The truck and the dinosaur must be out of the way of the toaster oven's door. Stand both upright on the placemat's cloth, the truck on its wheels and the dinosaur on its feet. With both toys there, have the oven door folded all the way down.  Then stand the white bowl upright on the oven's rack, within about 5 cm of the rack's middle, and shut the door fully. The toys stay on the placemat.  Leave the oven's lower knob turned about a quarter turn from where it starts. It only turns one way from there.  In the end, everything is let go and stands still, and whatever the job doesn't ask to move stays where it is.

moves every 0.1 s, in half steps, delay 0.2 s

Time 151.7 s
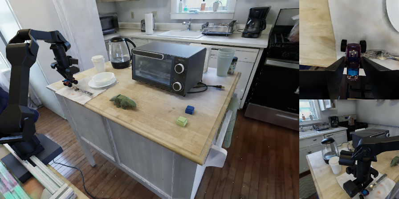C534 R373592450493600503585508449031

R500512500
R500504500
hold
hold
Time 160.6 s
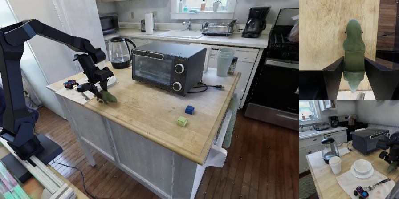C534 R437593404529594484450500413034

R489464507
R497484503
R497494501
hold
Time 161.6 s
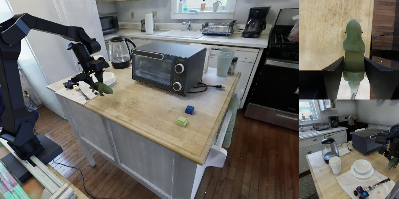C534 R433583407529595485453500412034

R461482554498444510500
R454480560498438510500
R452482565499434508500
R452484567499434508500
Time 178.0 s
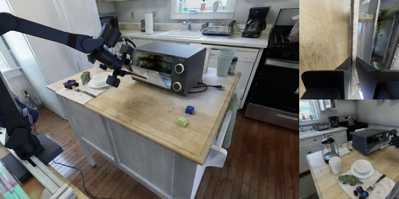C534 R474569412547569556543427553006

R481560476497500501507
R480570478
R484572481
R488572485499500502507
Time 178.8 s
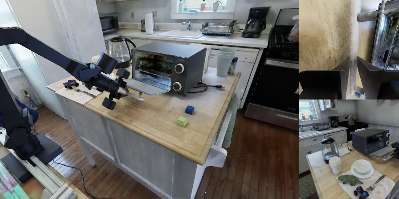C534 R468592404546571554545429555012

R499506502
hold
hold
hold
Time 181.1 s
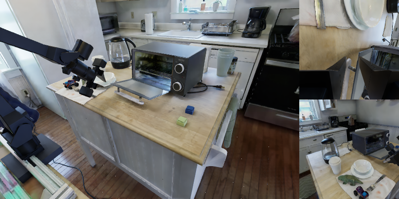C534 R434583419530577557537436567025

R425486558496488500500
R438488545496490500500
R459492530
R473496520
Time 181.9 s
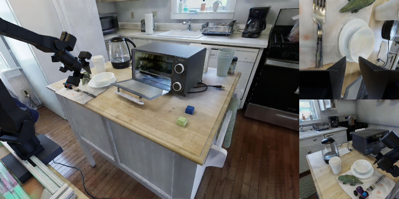C534 R413579436523580556530440574025

R505514508
R507528515
R509540522
R510544525
R512544526
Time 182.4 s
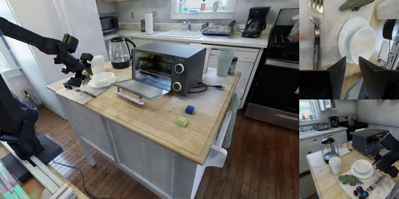C534 R414583438523580555530440574025

R512540526
R509530521
R506522517
R503510510
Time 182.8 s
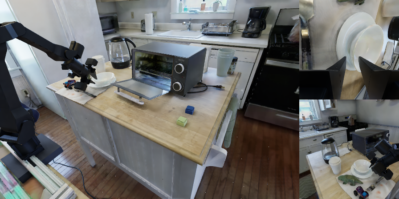C534 R416591443524580555530440574025

R501504503
hold
hold
hold
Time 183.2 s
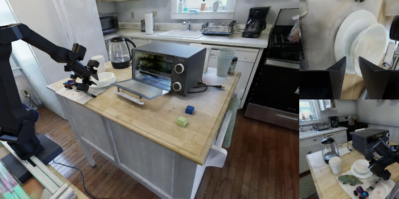C534 R417593445524580555530440574025

hold
hold
R500498500500498500475
R500500500500498500475
R500500500500500500489
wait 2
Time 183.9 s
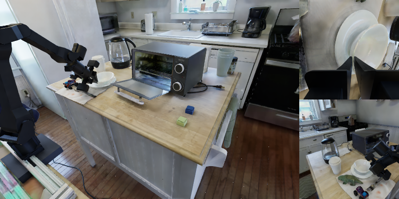C534 R417593445523580555529440575002

hold
R499484497
R498468493
R497452490
R498444489
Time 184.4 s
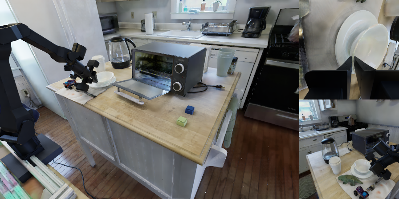C534 R417592444523581555530441575002

R499456491
R498470493
R499484497
R498494499
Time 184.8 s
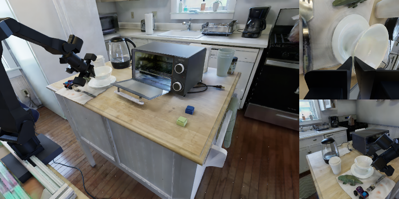C534 R416583442523580555530441575002

hold
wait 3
R515490493500502500498
R529482485500504500498
R552472475502508501498
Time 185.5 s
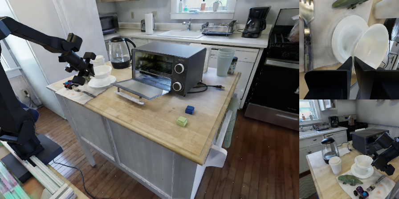C534 R416582442523580555530441575002

R568464467503510499498
R585460461503512499498
R595460456503514499498
R600464454503514499498
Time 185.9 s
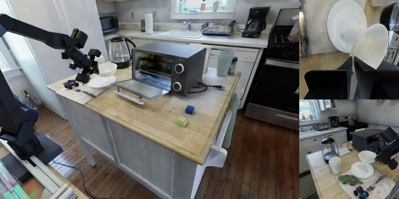C534 R427576437526580554534440572002

R601472452503514499498
R601478452503514499498
R601482452503516499498
R601490452501514496498
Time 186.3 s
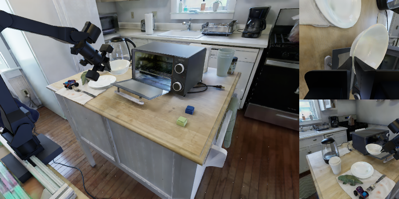C534 R447569427532579552541438567002

R603498453501514496498
R600508471501512496498
R598512489503510497498
R581510524
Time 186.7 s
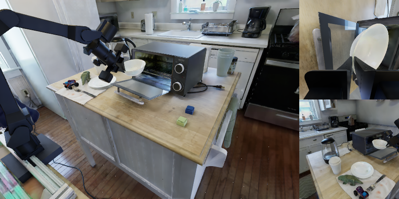C534 R468568418539577550547437562002

R569506545
R558502562503500499498
R555502565
R546502560503500497498
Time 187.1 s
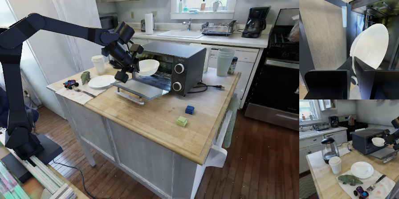C534 R484570423542576549548435559002

R540502553
R538504546506500496498
R536504546508500495498
R532504540508500495498
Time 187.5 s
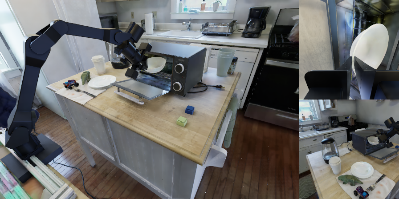C534 R493572434543575551547434558002

R527502536508500495498
R518502521507500494498
R510508512504500495498
R502506505
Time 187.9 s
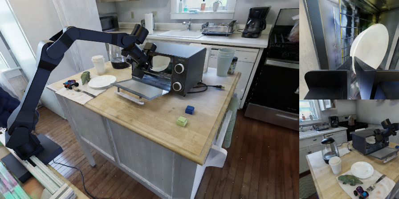C534 R499573441546570554544429555002

hold
hold
hold
hold
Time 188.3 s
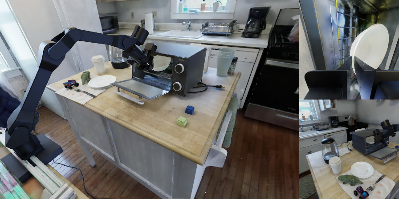C534 R500574443547569555543427554002

R501500498500500500534
R501500498500500500534
R500500500500500500527
R500502500499500502506
hold
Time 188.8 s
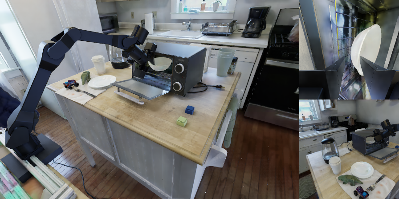C534 R500573443547568556543427553034

hold
hold
hold
R492488493
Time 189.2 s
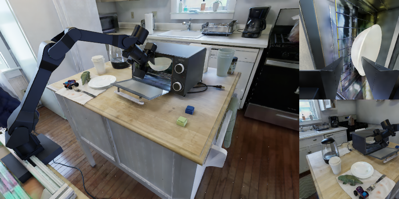C534 R500573443547569556543427554037

R487472484
R477464475
R476464468
R461478449
R445488435
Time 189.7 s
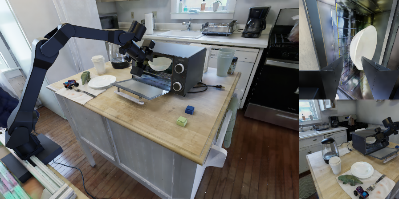C534 R497568439547569556543427553037

R434520420
R428544413497498501500
R426560411
R428560412497498501500
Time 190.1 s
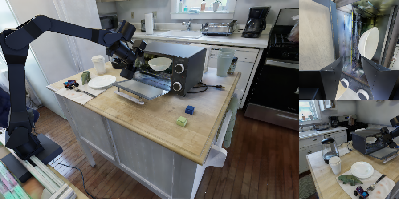C534 R486568426547569556543427553037

R429560414497500503500
R432560419
R444550432
R453540444499500502500
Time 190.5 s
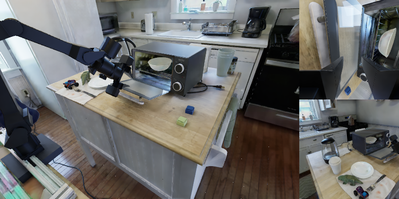C534 R471580408545570555544429555037

R468524460
R478518473
R492508488
R497502497
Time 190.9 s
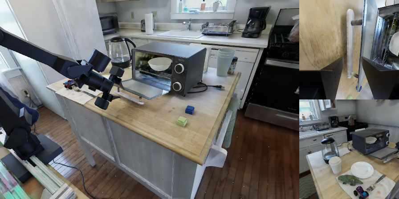C534 R462586398545571554545430555037

hold
hold
R509512510500502500489
R516524519500502500489
R523532525
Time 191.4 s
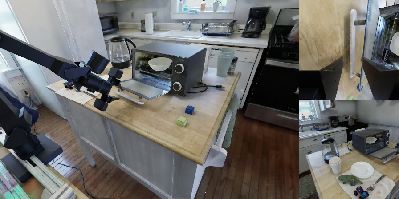C534 R462587397545571555545429555032

R524536528
R518530526
R514522520
R507510509
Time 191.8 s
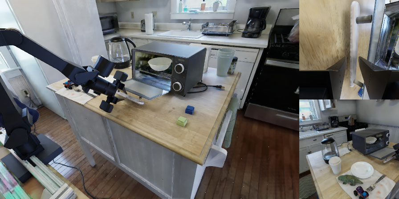C534 R466594402545571554545429555025

R503504503
hold
hold
hold
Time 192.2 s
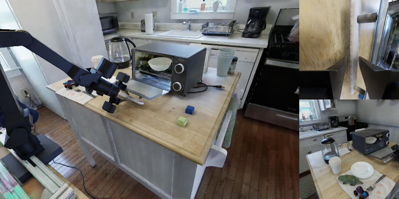C534 R467596404545571554545429555025

R501500498498500499495
R500500500500500500495
R502498501500500500494
R500500500500500500494
R501502498500500500494
R500502500500500500495
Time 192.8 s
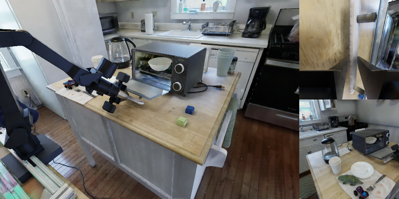C534 R467596404545571554545429555017

R498502499500500500495
R498500499500500500495
R502482501500500500495
R504464501498500499495
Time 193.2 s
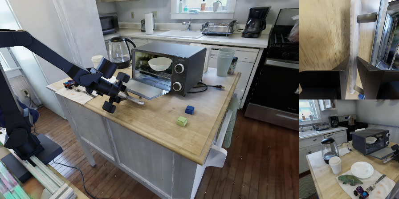C534 R467596404545571554545429555012

R502450505500498500495
R505444508501500498507
R509442510
R510444512
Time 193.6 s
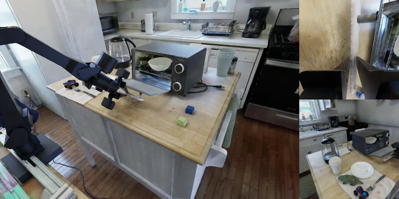C534 R467590404544572553546431556010

R515442516
R516442519
R518444521505500498500
R519446524506500496500
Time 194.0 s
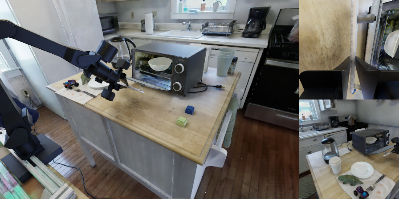C534 R469580406544572553546431556009

R521448529506498496507
R524446532506498496500
R529446536507500494500
R532448540507500494500
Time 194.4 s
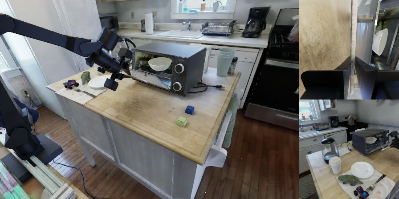C534 R474569411546569555543428554007

R536450546507500494500
R538456548506500496500
R539462551506500496500
R540468553506500496507
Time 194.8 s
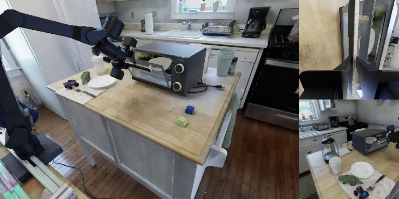C534 R480559420549565558541424551010

R540476553506500496500
R541482551506500496500
R532490540503500497507
R524496528503500497500
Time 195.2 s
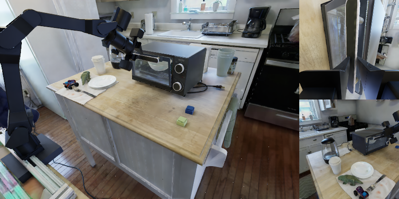C534 R489553430551561561538421547012

R512500515
R502504505
R500504500
R500506500
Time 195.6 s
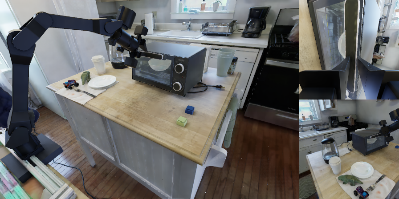C534 R493552435552558562536419546013

R500506500
R500504500
R500504500
R500504500
R501504503
R504504506
R505502504
R504502506
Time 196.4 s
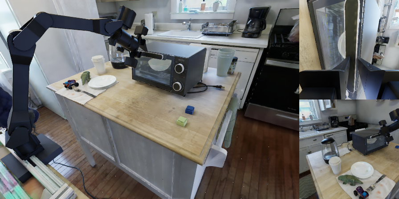C534 R493552435552558562536419546013

R506502507
R500500500
R500500500
R499502502
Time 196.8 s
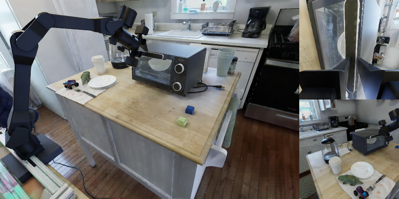C534 R493552436552559562537419546013

R497498501
R497500497
R497500497
hold
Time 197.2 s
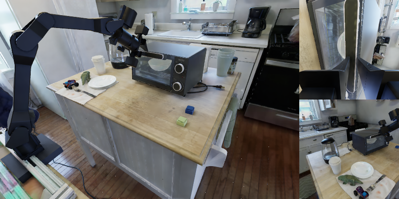C534 R493552436552559562537419546013

hold
hold
hold
R500500500500500500540
R500498500500500500540
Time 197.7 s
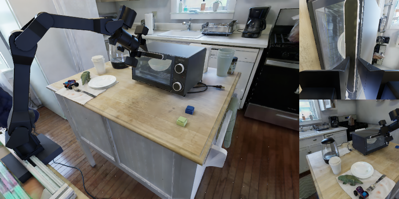C534 R493552436552559562537419546013

R500500500500500500533
R502496501501500498511
hold
hold
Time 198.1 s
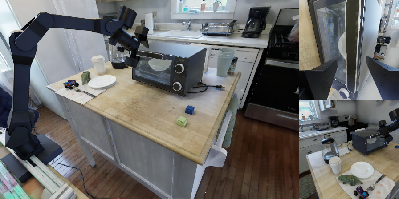C534 R493552436552559562537419546057

hold
R490488488
R479476475
R484480451503506503500
R493490433507512505500
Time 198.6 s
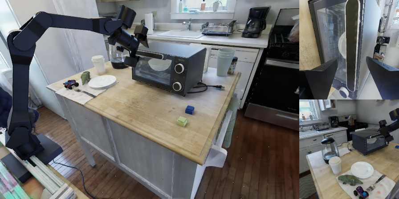C534 R492551434552559562537419546057

R532530426514522507500
R561564433520530510500
R577584435521532512500
R577586437521532512500
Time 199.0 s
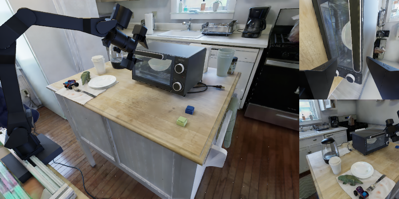C534 R494552422557557560544418536057

R576580439523530508500
R574578440523528508500
R561566450519524507500
R551552459517518506500
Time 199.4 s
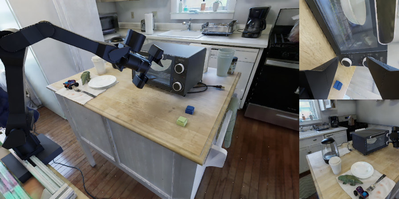C534 R509569408566552554555418512057

R533536474511512504500
R521524482508508503500
R509512493
R503504497
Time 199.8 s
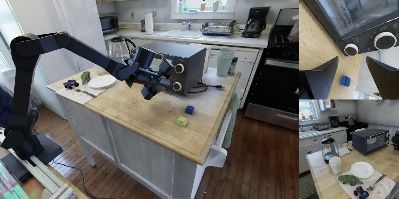C534 R519578400570550551559419497057

hold
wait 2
R515506512
R527516521
R537520527
